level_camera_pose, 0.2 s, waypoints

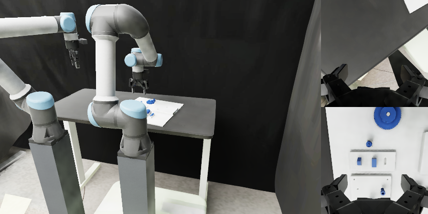R -154 469 1390, 0 100 -2, 91 0 -42, 85. L -531 258 1304, -1 100 3, 56 3 -83, 85. Camera 585, 0 38 92, 100 1 0
R462617597500600498591500458085 L367565576499600503556503417085

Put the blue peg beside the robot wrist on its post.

R462610598500600500591500458085
